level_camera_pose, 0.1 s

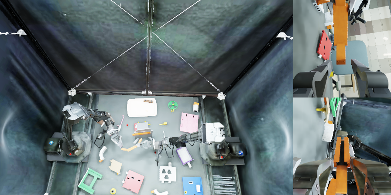R -34 1125 216, -99 13 -10, -11 -98 -18, 28. L -140 1133 211, 45 11 -88, -9 -98 -17, 33. Camera 1254, 2 90 44, 100 -2 0
R491781304401513490489402482028 L465783303545511412491402483033

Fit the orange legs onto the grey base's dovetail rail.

R491781304401513490489402482000 L462782309540514409485403479034
